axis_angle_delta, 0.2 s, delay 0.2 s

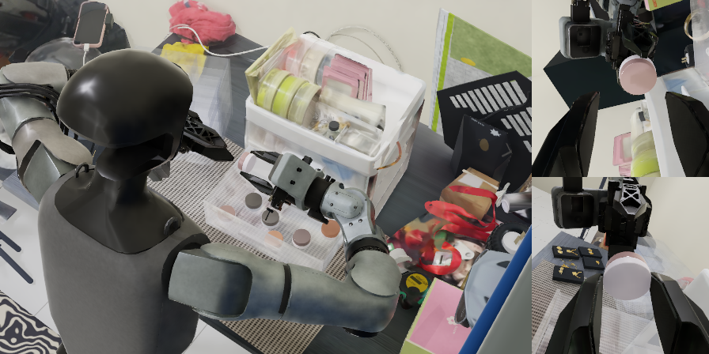R 240 -2 231, -10 99 -8, 91 12 40, 29. L 232 47 237, 11 -99 1, 31 3 -95, 43. Camera -275 -425 1093, 47 37 -80, 61 -79 0

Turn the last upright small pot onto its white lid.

right position: 0.0 -0.1 0.2; rotation: 0.91 0.24 -0.34 0.7; gripper: 1.8
left position: -0.2 0.1 -0.5; rotation: 0.64 0.76 0.07 0.9; gripper: 4.4
